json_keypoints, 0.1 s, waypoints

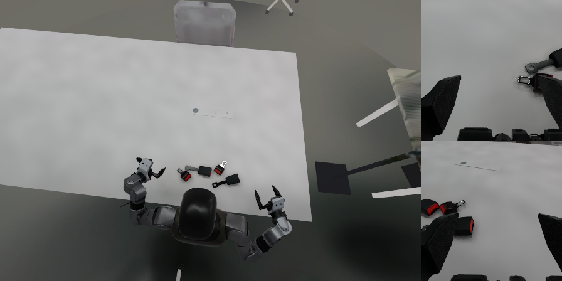R 162 -282 180, 90 35 -26, 36 -93 -3, 82. L 234 254 161, 71 -35 -61, -42 -91 3, 82. Camera 25 -26 1066, 38 3 -93, 10 -99 1
{"right": {"points": [54.4, -323.8, 211.0, 144.2, -233.9, 181.4, 180.5, -329.4, 178.1]}, "left": {"points": [148.8, 296.8, 233.3, 212.8, 208.1, 162.3, 255.8, 300.7, 158.9]}}

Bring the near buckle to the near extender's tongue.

{"left": {"points": [159.6, 248.5, 222.4, 215.7, 157.1, 148.0, 265.3, 246.4, 145.9]}}
